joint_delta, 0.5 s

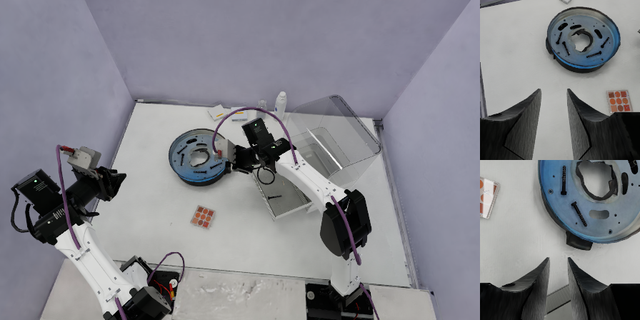R joints 39 115 101 -38 -31 -50, 364 60 156, 11 72 -68, 97 7 22, 19. L joints 49 52 60 -48 62 34, 240 369 287, 91 -29 -30, -30 -95 2, 28. Camera -83 4 943, 52 4 -86, 8 -100 1

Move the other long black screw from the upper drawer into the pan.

R410317334278555235502 L500500500500500500501
